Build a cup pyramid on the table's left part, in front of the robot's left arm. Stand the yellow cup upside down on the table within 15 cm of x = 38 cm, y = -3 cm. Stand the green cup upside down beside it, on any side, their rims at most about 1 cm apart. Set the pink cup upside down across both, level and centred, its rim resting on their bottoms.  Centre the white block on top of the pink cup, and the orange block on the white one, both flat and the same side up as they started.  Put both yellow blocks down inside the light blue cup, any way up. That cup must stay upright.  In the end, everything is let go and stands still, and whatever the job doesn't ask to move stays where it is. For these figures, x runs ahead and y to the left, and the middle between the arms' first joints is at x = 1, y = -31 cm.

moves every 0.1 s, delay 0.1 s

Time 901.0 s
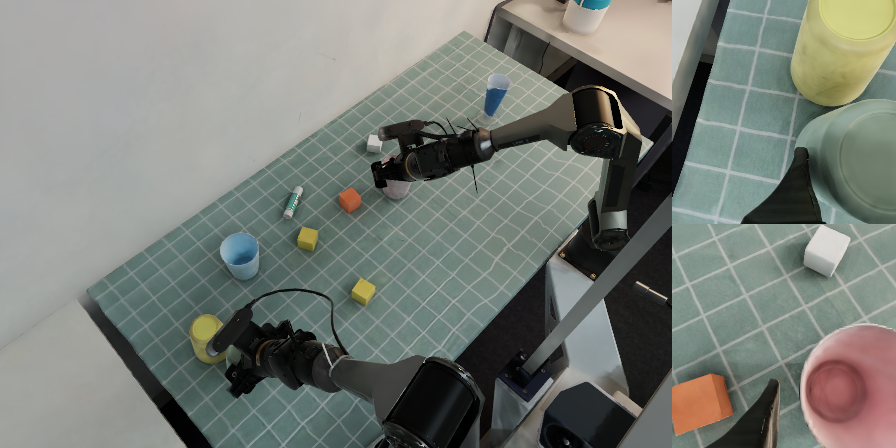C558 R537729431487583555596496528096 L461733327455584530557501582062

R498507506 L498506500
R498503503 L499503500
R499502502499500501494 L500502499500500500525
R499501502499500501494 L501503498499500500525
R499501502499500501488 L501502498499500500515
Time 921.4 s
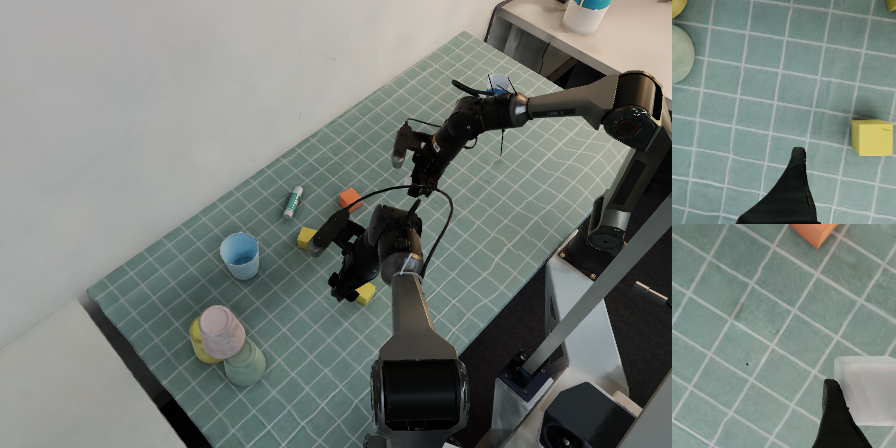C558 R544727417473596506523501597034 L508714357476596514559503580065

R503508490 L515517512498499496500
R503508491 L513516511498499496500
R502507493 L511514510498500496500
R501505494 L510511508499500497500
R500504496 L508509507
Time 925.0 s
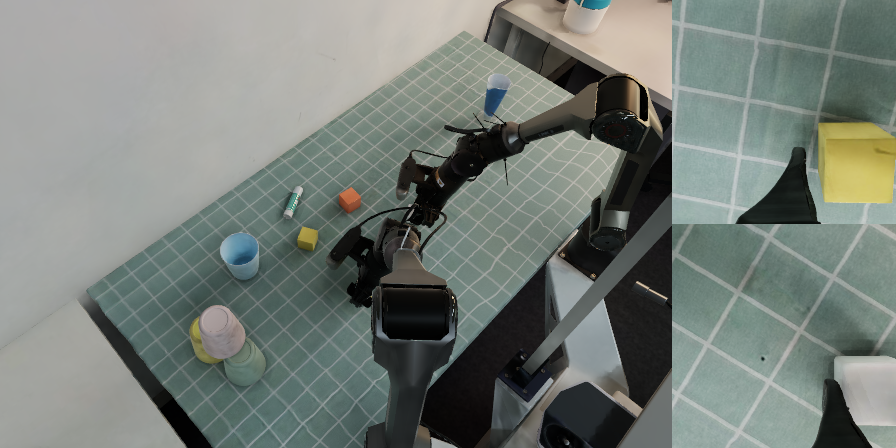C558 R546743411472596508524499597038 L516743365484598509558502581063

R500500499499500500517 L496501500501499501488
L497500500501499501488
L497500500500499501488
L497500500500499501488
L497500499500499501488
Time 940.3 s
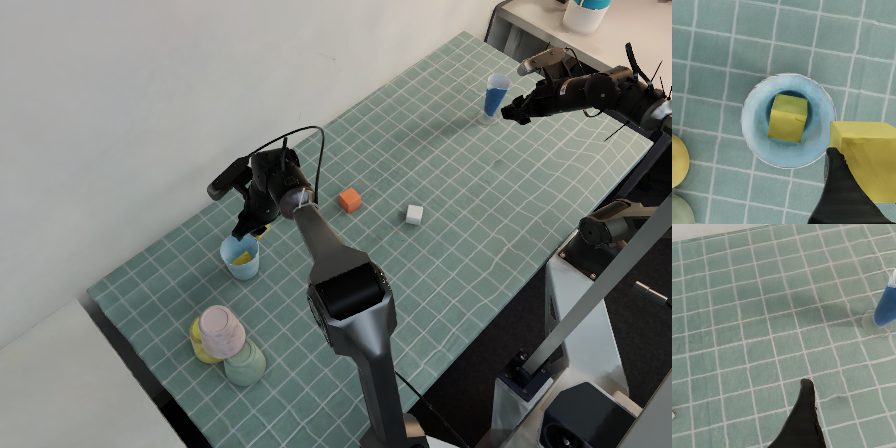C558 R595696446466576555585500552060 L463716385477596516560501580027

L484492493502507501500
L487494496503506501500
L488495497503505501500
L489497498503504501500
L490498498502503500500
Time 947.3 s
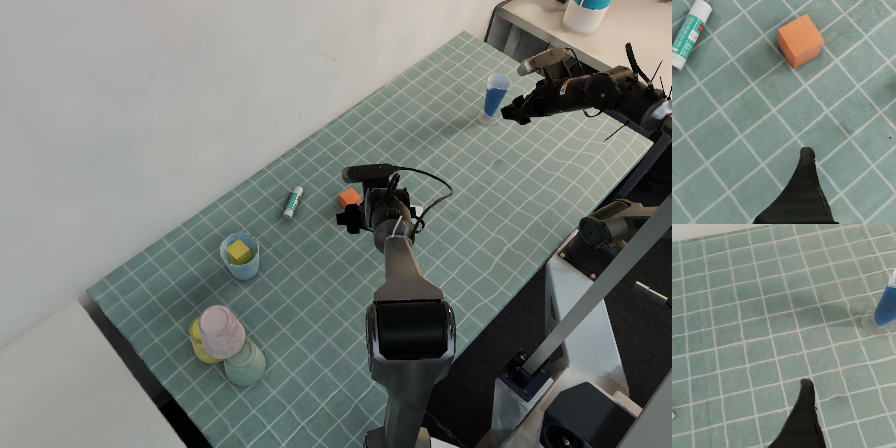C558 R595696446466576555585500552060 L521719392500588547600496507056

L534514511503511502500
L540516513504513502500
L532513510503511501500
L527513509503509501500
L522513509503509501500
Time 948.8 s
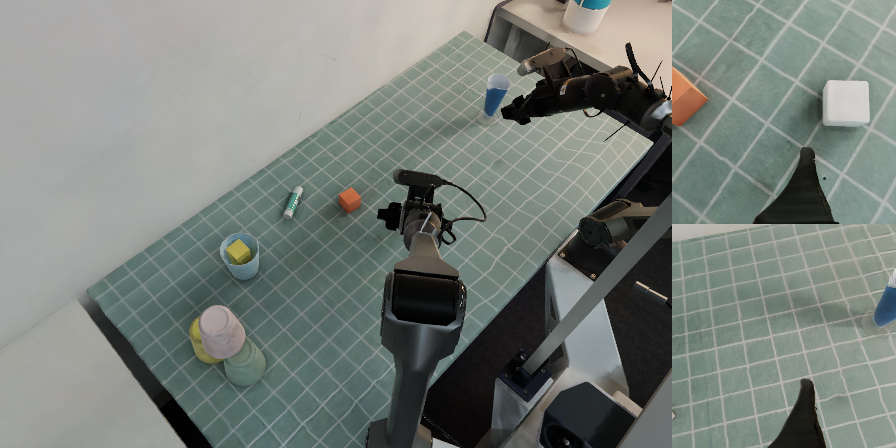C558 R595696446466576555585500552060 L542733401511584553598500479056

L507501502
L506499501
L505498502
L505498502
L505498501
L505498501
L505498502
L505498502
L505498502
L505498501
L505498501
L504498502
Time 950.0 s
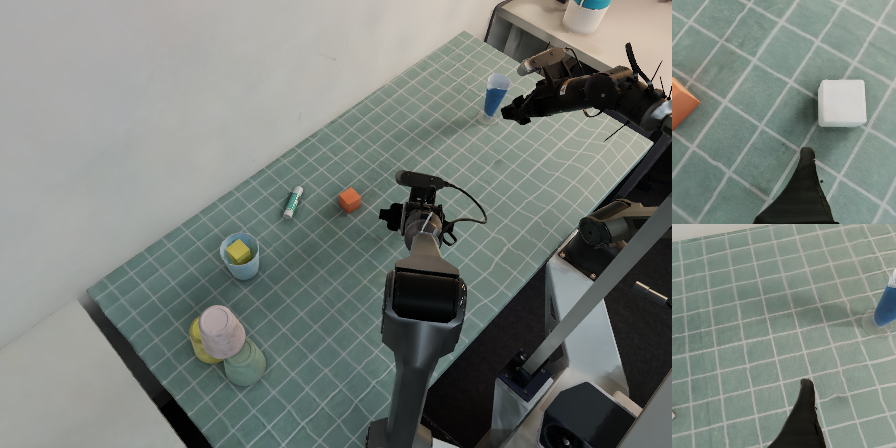C558 R595696446466576555585500552060 L543734401512584553597501477056

L504498502
L503498502
L503498502
L503498502
L503498502
L503499502
L503499502
L502498502
L502498502
L502498502
L502498502
L501498502
L501501506
L501504511
L501512520
L501519527
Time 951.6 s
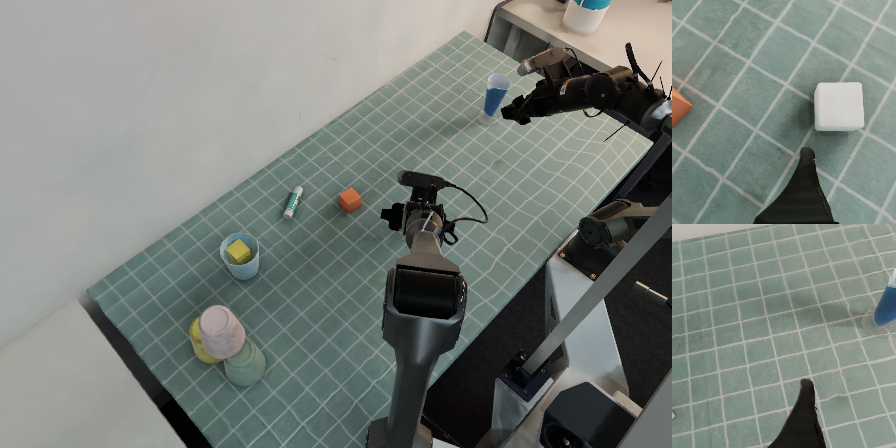C558 R595696446466576555585500552060 L544735402512584552597500476056

L501523527
L500523524
L500517518
L499510514
L498503509501500499494
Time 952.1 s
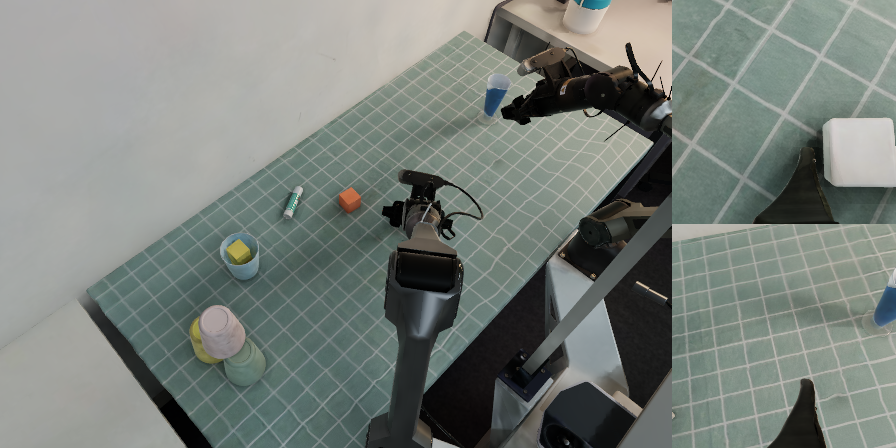C558 R595696446466576555585500552060 L546746410513585552597500475056

L497498506501500499494
L497497504501500500488
L497497504501499500488
L496497503501499500488
L496497503501499500488
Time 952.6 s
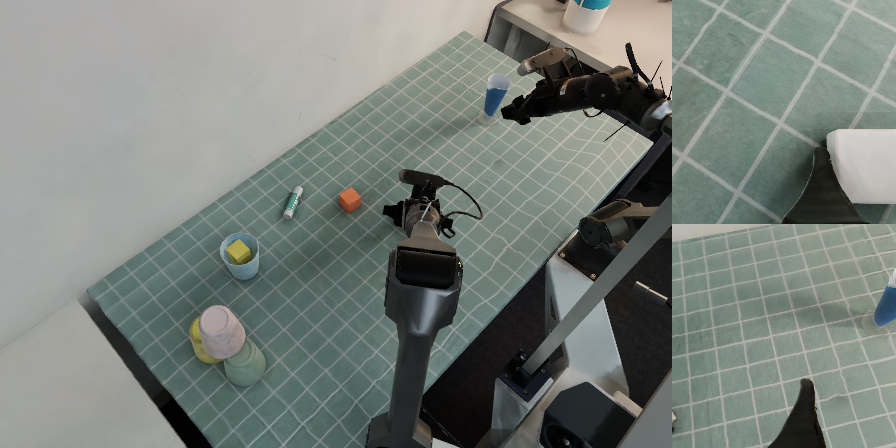C558 R595696446466576555585500552060 L547746411514585552597500474039

L496497503501499500488
L496497503501499500488
L496497503501499500494
L496497503501499500494
L496491503501499500494
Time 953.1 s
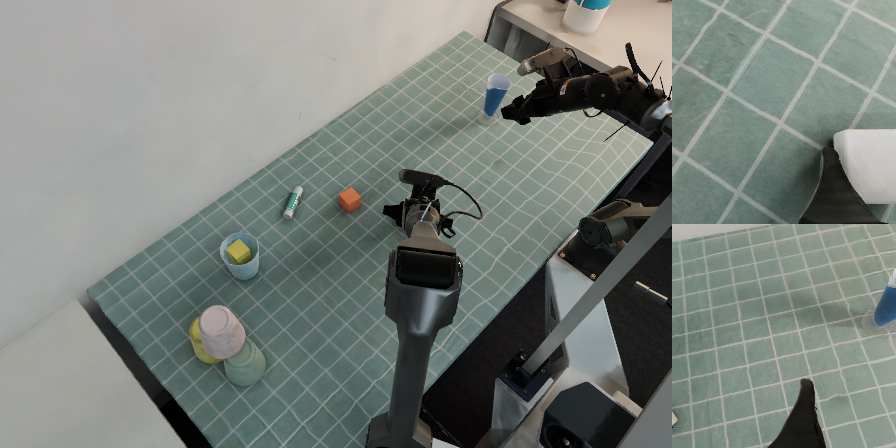C558 R595696446466576555585500552060 L547746411514585552597500474033

L495485502501498500504
L490470496501495500500
L485456490500492500500
L474448478500487500500
L465449467500483500500
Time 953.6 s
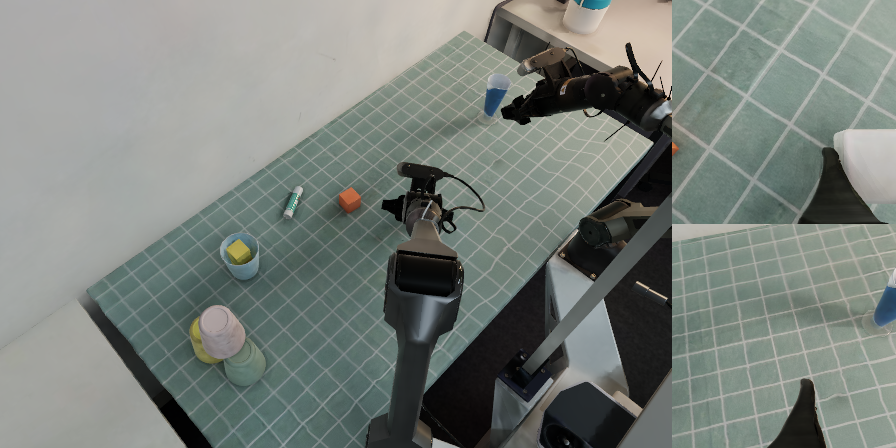C558 R595696446466576555585500552060 L544737411512584554598500480033

L458457457499480501500
L454462453498479501500
L457470457498482501500
L461475462498484501500
L465479465499486500500
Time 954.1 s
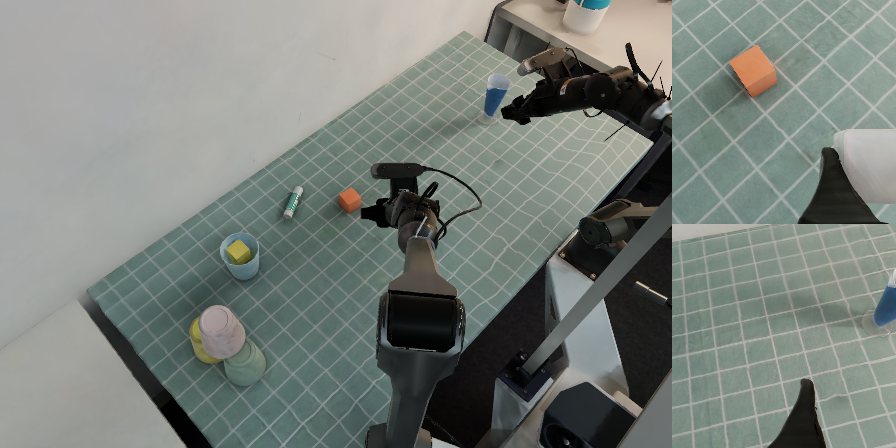C558 R595696446466576555585500552060 L529720396498583555600500504033

L475486473499490500500
L475487473499490501500
L473486471498489501500
L468484467498487501500
L474487473498490501500
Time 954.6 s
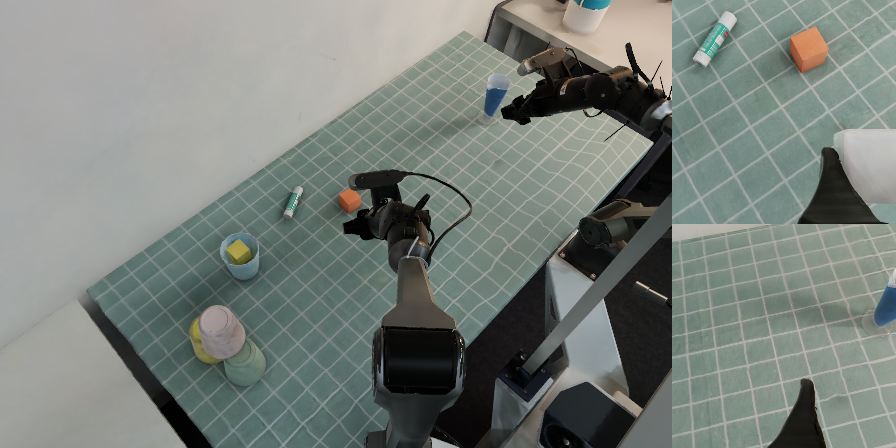C558 R595696446466576555585500552060 L520713387491583555599500517033

L474488472499490501500
L472487470499489501500
L468486466499487500500
L475489472498490500500
L475490471498490500500
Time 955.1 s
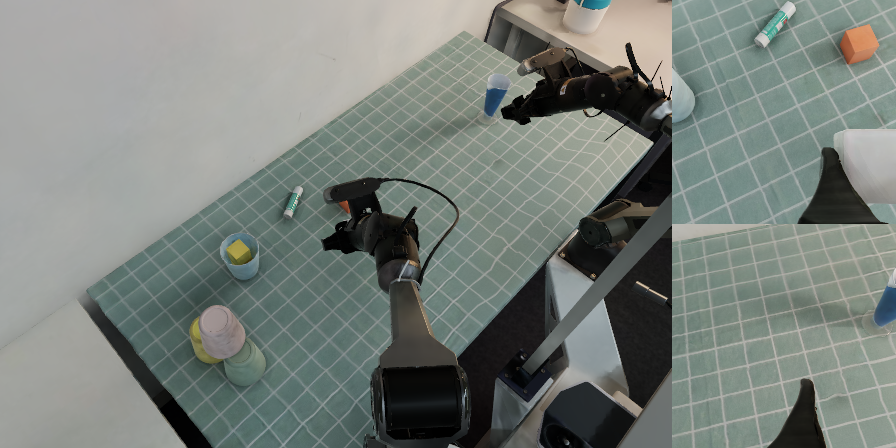C558 R595696446466576555585500552060 L508706376481583553595500533033

L474490469498489500500
L470488465498488500500
L477491472498490500500
L477492471498490500500
L474492468498490500500
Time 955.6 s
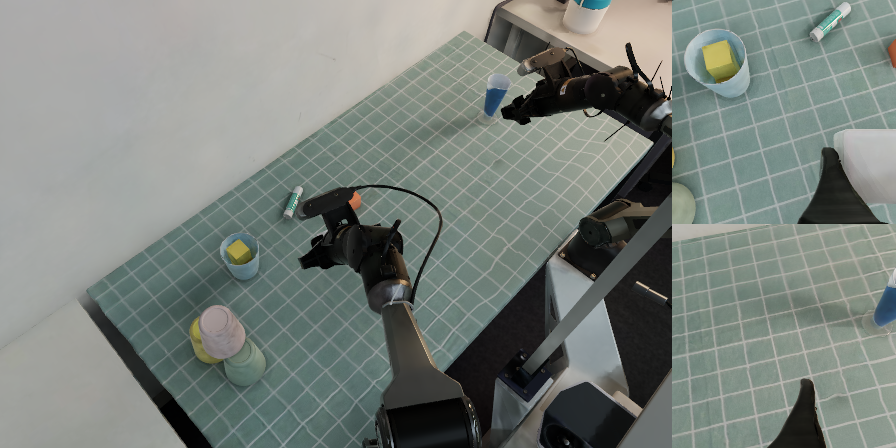C558 R595696446466576555585500552060 L497701367474583550589500546033

L470490464498488500500
L478493471498491500500
L478494471498491499500
L475494469498490499500
L471492465498488499500
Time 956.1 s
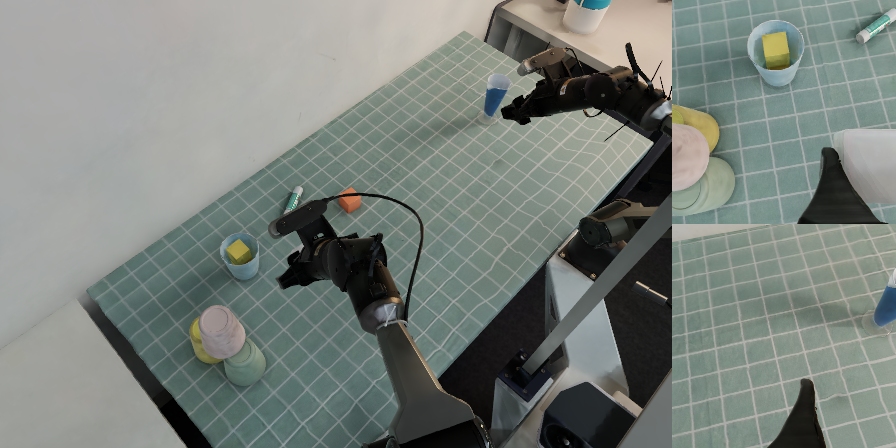C558 R595696446466576555585500552060 L487697357467583546582501557033

L479494472498491499500
L479494473499491500500
L475493471500490500500
L470491467500489500500
L478493474499491500500
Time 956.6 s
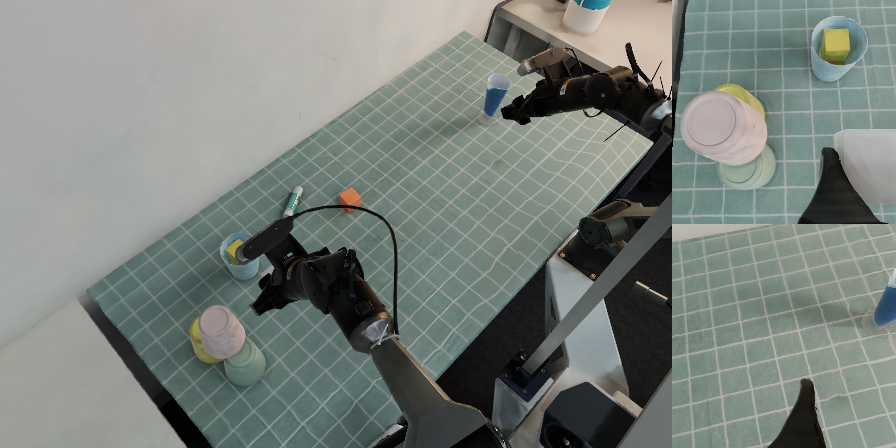C558 R595696446466576555585500552060 L475695345461583540573501569033

L480496477500492500500
L480498479500492500500
L479499480500492500500
L482499483501494500500
L485499487501495500500
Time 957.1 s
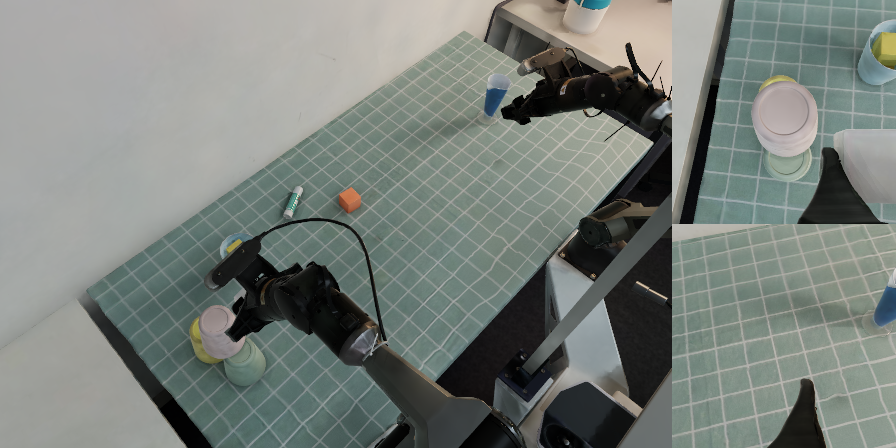C558 R595696446466576555585500552060 L466694336457584534564501577033

L490499493501497500500
L492501495500497500500
L492502496
L491502495500497501500
L491503495500497501500
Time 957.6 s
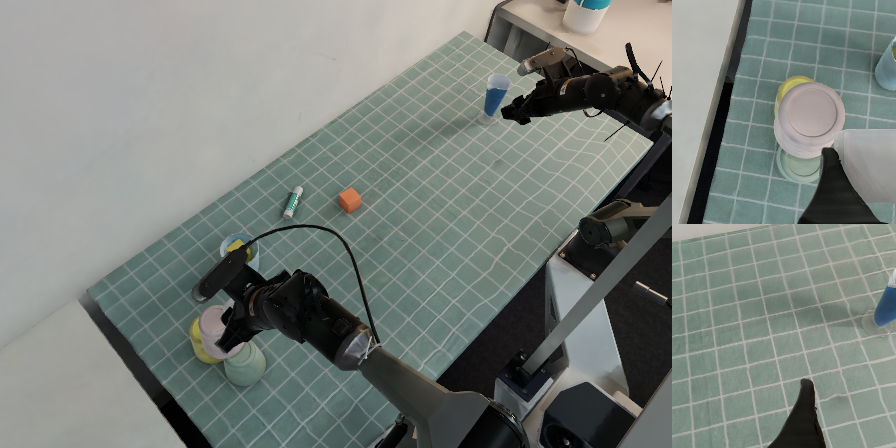C558 R595696446466576555585500552060 L463695333456584532560501580033

L491504495500497500500
L492506494500497500500
L494506495
L497505497
L499504498
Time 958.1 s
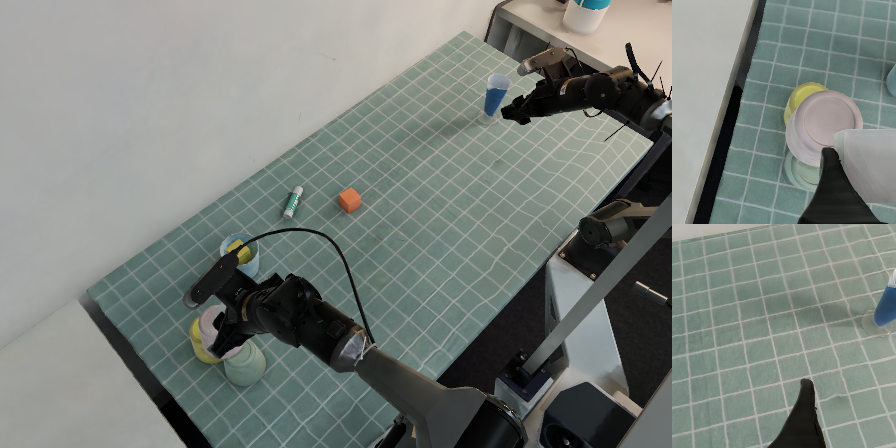C558 R595696446466576555585500552060 L460695331454583532557501582033

L500504498
L500504498
L500504498
L500504498
L500504499
L500504499
L500503499
hold
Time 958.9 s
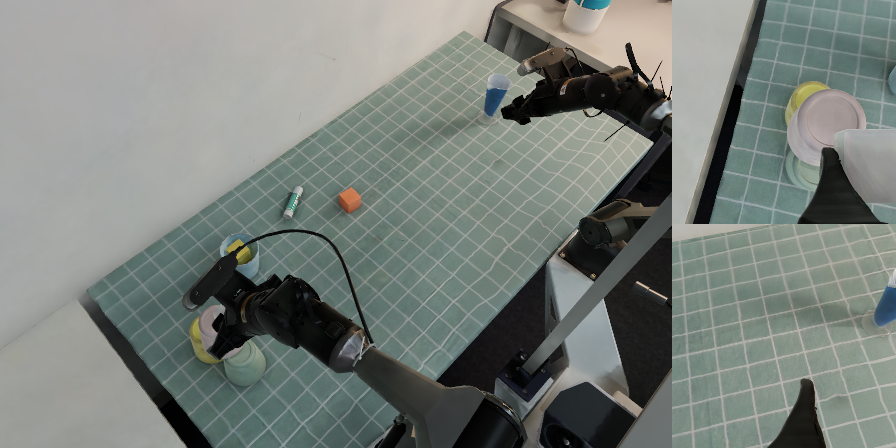C558 R595696446466576555585500552060 L459696331454583531557501582033

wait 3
L497502501
L494504502
L487508505
L481512507
L479513508
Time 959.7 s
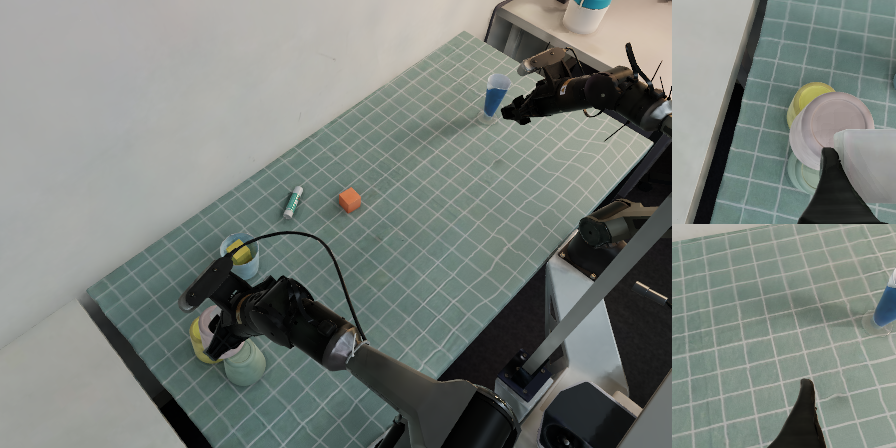C558 R595696446466576555585500552060 L457698331455584531557501582033

L480512508
L486510506
L491507504
L496504502
L499504501
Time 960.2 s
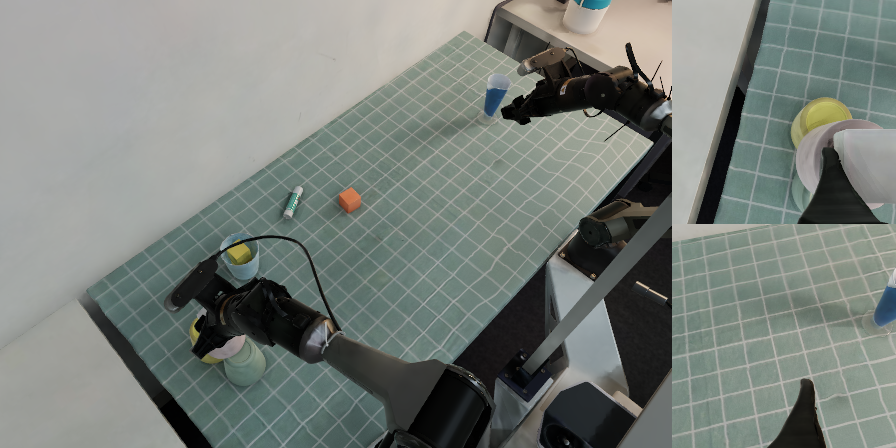C558 R595696446466576555585500552060 L451704334455583531557501582033

L500502500500500500528
L500501500500500500528
L500500500500500500517
hold
hold
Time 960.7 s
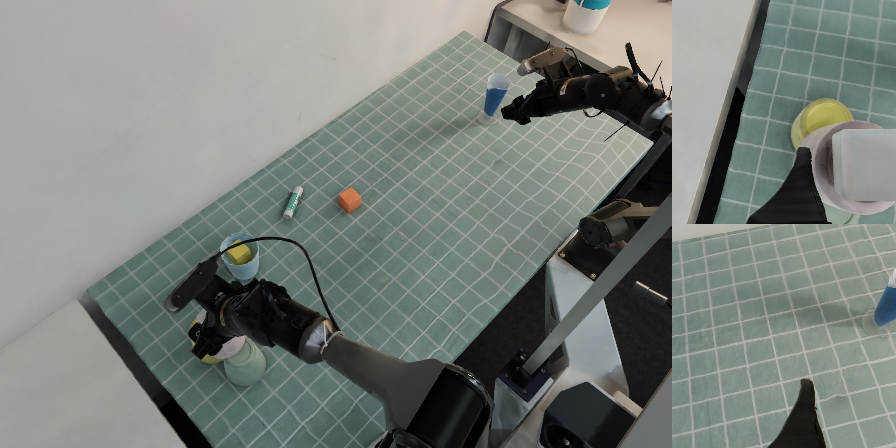C558 R595696446466576555585500552060 L451704334454583531557501582059

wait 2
L503495498
L506490496
L514478495
L523465494
L530464504500502500500
L534469513
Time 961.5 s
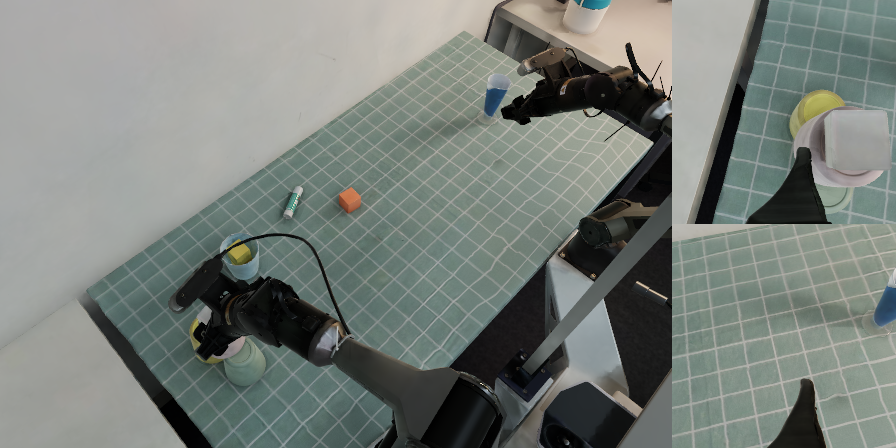C558 R595696446466576555585500552060 L455699333455584531557500582059

L530478515500503500500
L528487520500502501500
L528493525500503501500
L529496530
L520496521501501501500
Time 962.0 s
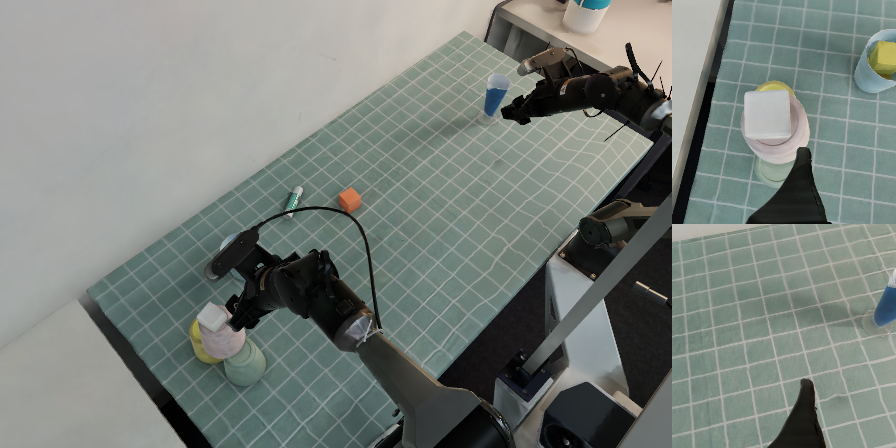C558 R595696446466576555585500552060 L468694342457584533562500579059

L519500523500501501500
L520503527500502501500
L524505532500502501500
L517503524
L517503525500502501500
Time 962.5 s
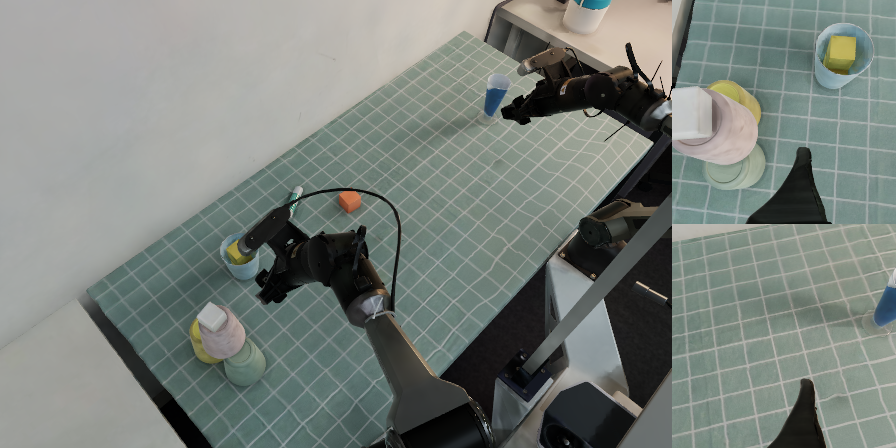C558 R595696446466576555585500552060 L477697353458584535565500576059

L518505528
L522507534500503501500
L516504526
L516504527501502502500
L517505530501502502500
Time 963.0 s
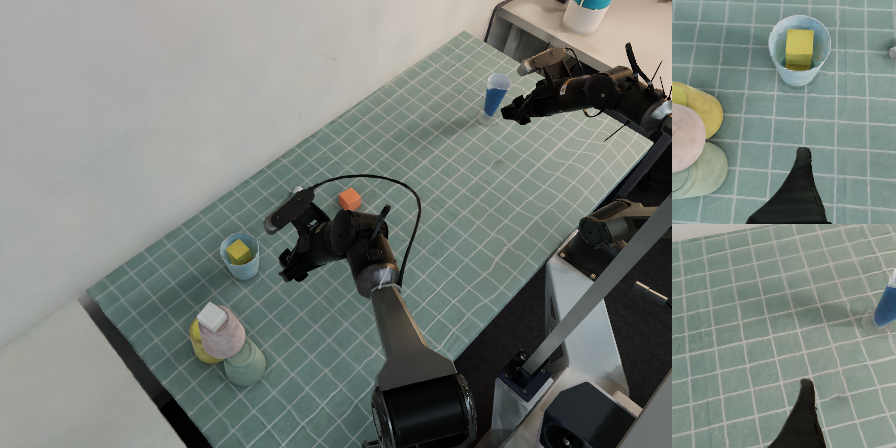C558 R595696446466576555585500552060 L485701364460584535568501574059

L521507536502503502500
L516505529502503501500
L516505529502503501500
L517506532502503501500
L521508537502503502500
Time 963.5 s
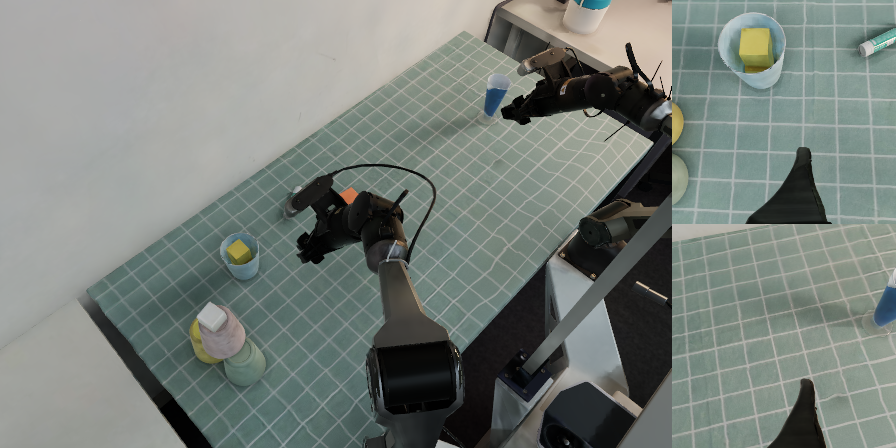C558 R595696446466576555585500552060 L492706375461585536570502571059

L516505530502503502500
L516506530502503501500
L517508532502503501500
L520510537502504501500
L516507529502503501500
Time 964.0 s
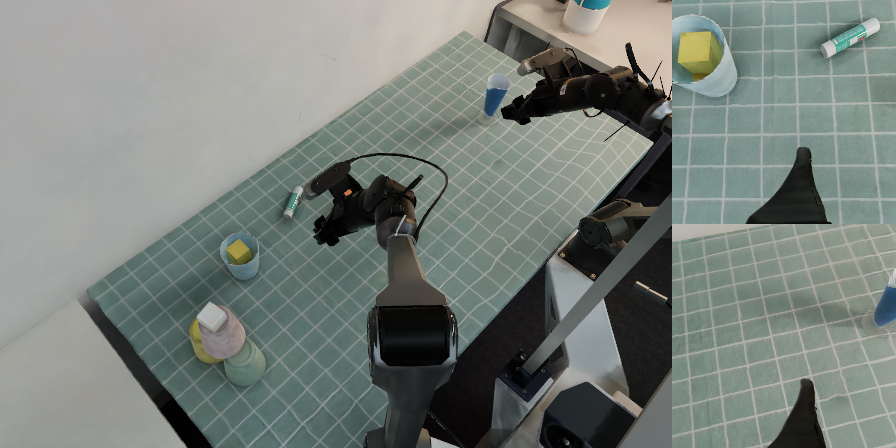C558 R595696446466576555585500552060 L499713387462585538573502568059

L516508529502503501500
L516509532503503501500
L519512537503504501500
L516508529502503501500
L514510529502503501500
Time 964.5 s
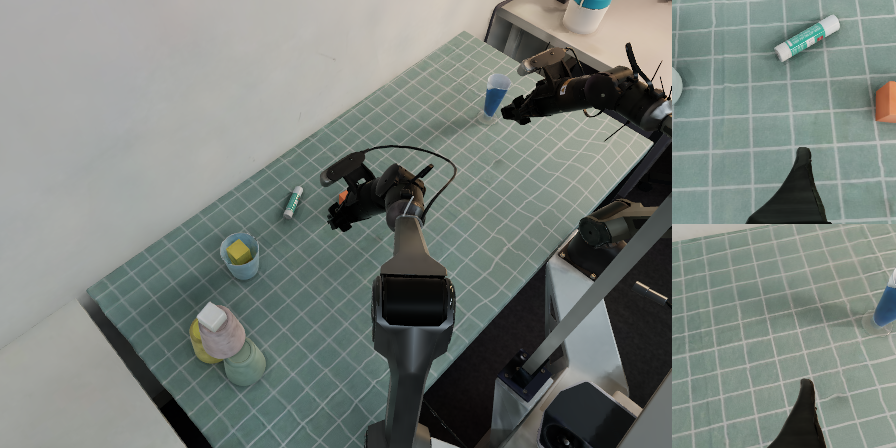C558 R595696446466576555585500552060 L506720399464585539576502565059

L513512529502503502500
L513513529502503502500
L512511526502503501500
L509503518502502501500
L506502515503502501500
